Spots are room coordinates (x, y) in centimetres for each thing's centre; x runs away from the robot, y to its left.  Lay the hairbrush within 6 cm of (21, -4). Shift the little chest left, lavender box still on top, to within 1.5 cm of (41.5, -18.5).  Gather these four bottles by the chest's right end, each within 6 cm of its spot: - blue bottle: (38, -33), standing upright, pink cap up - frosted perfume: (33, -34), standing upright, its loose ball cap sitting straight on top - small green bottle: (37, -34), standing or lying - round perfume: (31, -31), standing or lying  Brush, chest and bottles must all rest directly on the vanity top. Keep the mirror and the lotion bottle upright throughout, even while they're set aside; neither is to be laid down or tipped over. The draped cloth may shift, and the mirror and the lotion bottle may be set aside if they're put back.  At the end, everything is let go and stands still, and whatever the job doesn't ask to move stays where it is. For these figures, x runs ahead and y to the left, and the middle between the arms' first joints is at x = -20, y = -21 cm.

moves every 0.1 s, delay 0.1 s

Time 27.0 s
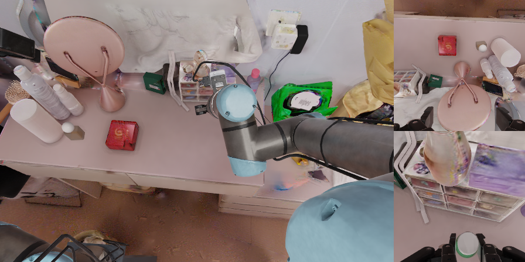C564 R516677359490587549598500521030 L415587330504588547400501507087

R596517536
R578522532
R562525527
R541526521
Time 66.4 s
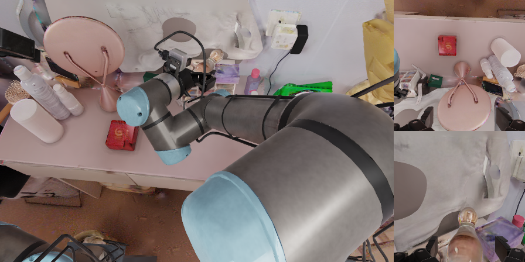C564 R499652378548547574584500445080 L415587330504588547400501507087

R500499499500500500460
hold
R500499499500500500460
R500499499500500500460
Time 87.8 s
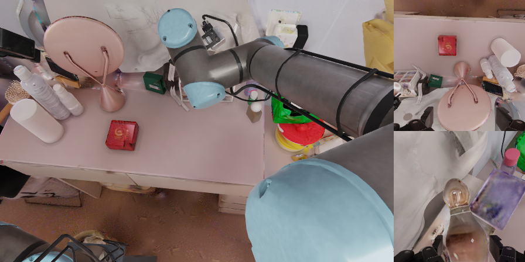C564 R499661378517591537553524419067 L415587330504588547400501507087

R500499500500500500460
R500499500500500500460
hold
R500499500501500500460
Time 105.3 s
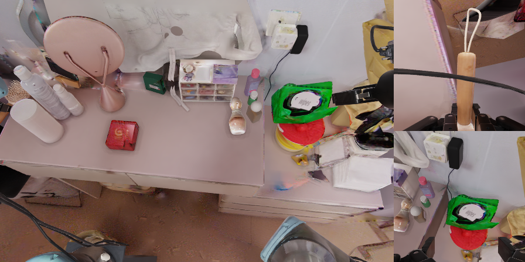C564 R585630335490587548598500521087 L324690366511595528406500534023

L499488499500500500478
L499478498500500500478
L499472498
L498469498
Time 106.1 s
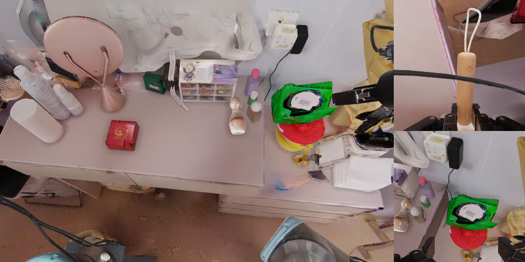C564 R585630335490587548598500521087 L324682365511595528406500534023

L499497500
L499498500
hold
hold
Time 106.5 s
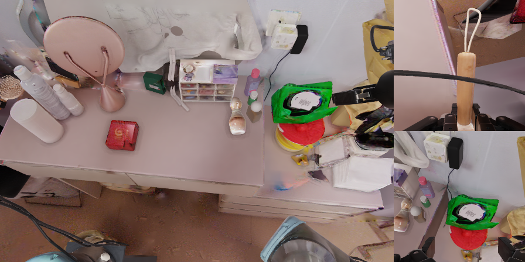C564 R585630335490587548598500521087 L324681365511595528406500534023

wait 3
L502492492
L504483484
L509466467
L512451452500499500490
L518439439500498500490
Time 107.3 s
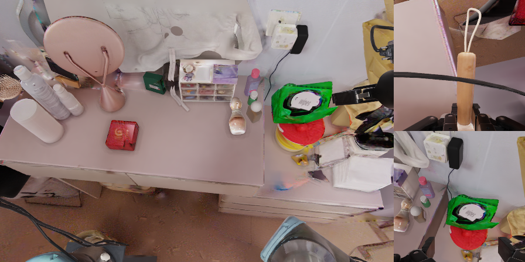C564 R585630335490587548598500521087 L325674359510595529406500534023

L523430430
L532429425500497500490
L539429422500496500490
L553436424500496500490
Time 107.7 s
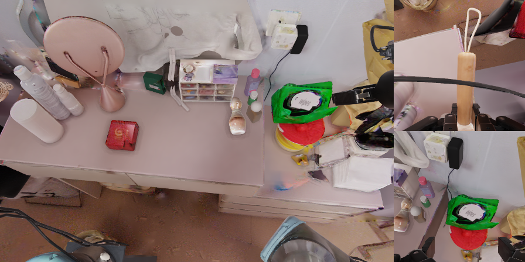C564 R585630335490587548598500521087 L332656341510595529405500532023

L564443426500495500490
L578458434500495500490
L590470442500496500490
L600484454499499500490
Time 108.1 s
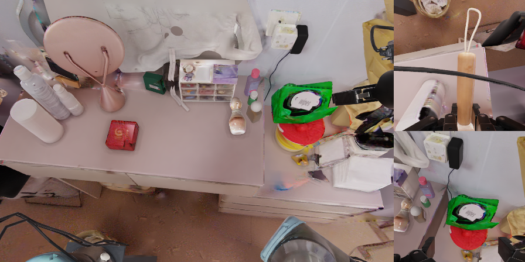C564 R585630335490587548598500521087 L347645327508595530404500528023

L607494463499501500490
L611504474499506500490
L613510482500509500490
L613517490500513500490
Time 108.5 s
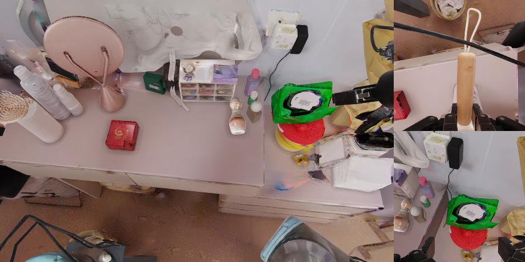C564 R585630335490587548598500521087 L373643319509595529405500530022

L613521496500515500490
L612527502500517500490
L611530507500519500490
L609536511500519500490
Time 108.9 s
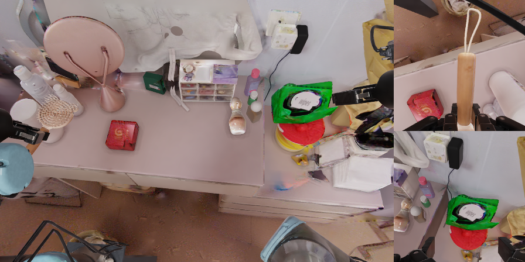C564 R585630335490587548598500521087 L404649320514595528410500544022

L608540514500519500490
L605547518500519500490
L602552521499519500490
L598558524499518500490
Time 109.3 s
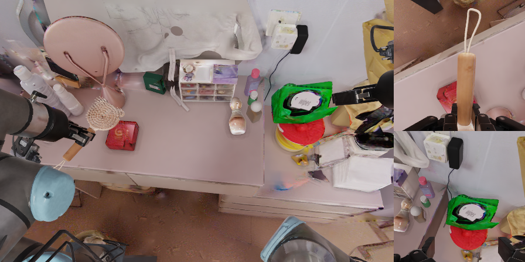C564 R585630335490587548598500521087 L426657324518595526418500557022

L595562526499518500490
L591564527500517500490
L587564527500516500490
L572560522500513500490
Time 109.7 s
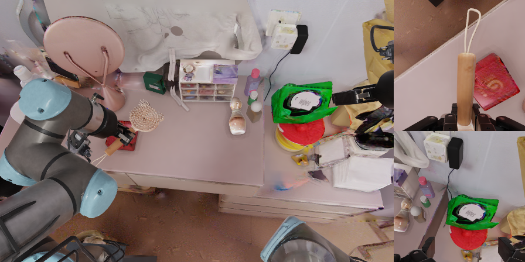C564 R585630335490587548598500521087 L451674332522595522428500569022

L558555519500510500490
L539545513500507500490
L525537509500504500490
L515527505
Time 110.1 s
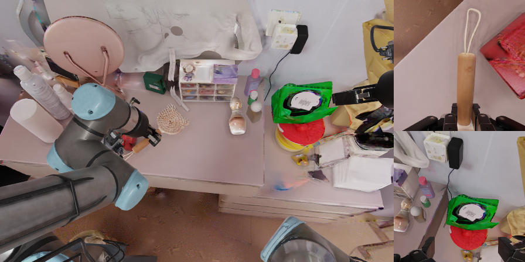C564 R585630335490587548598500521087 L462684335523595521433500574022

L508520503
L505513502
L503508501
L501505500
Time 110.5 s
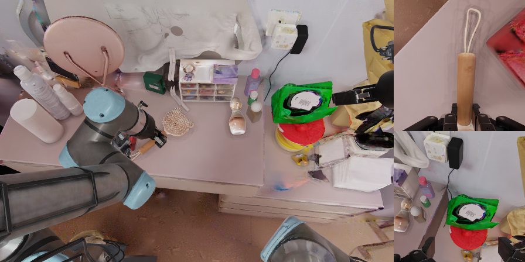C564 R585630335490587548598500521087 L464688336523595521433500575022

L501503500
L500502500
hold
hold
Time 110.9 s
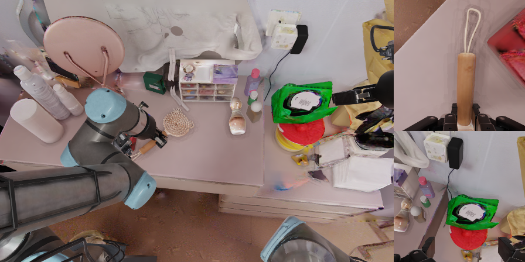C564 R585630335490587548598500521087 L464689336523595520433500575022

hold
hold
L500500499500500500520
L500500499500500500520
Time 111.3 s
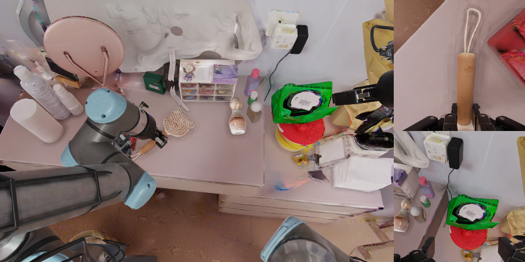C564 R585630335490587548598500521087 L464689336523595520433500575022

L500500499500500500520
L500500500500500500520
L500499500500500500512
hold
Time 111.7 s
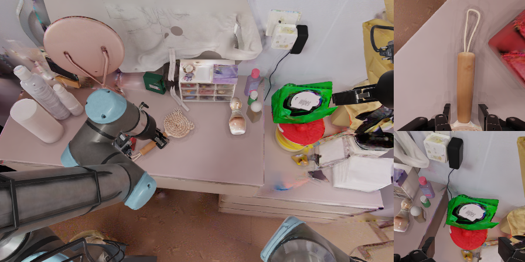C564 R585630335490587548598500521087 L464689336523595520433500575042

hold
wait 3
L498490498500500500540
L495479496500500500540
L492458488500500500540
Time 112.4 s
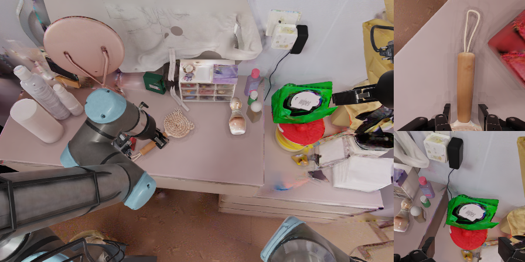C564 R585630335490587548598500521087 L464687336523595520433500575050

L490441482500500500540
L491429474500500500531
L493423467500500500517
L495428466500500500505
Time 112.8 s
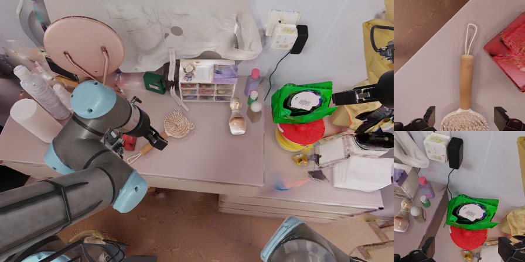C564 R585630335490587548598500521087 L462671330523595520433500575085

L496434467500500500505
L497448473
L498459478
L499474486
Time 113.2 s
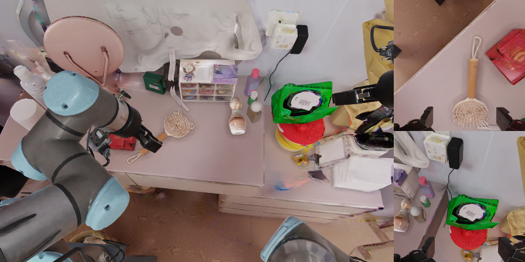C564 R585630335490587548598500521087 L461658323523595520433501575088

L500484491
L500492496
L500496498
hold
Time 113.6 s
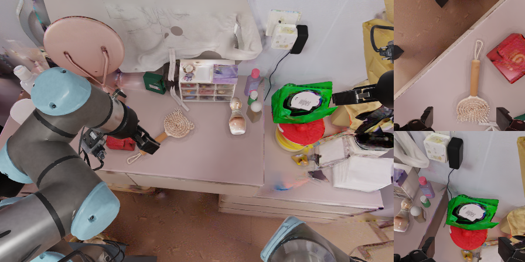C564 R585630335490587548598500521087 L461655322523595520433501575088

hold
hold
hold
hold
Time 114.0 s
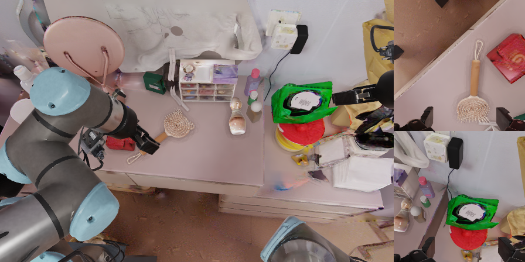C564 R585630335490587548598500521087 L461655322523595520433500575088

hold
hold
hold
hold
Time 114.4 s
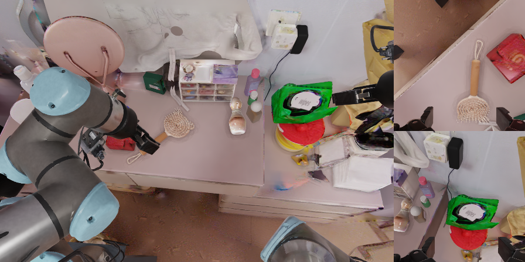C564 R585630335490587548598500521087 L461654322523595520433500575088

hold
hold
hold
hold
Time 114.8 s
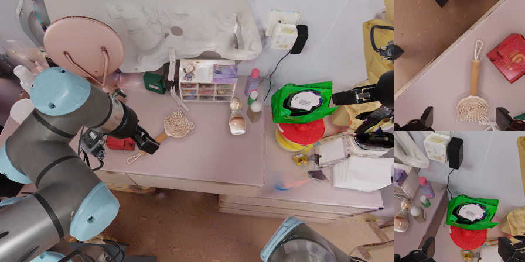C564 R585630335490587548598500521087 L461655322523595520433500575088

hold
hold
hold
hold
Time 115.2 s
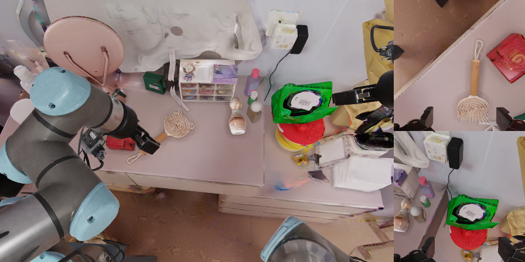C564 R585630335490587548598500521087 L461655322523595520433500575088

done
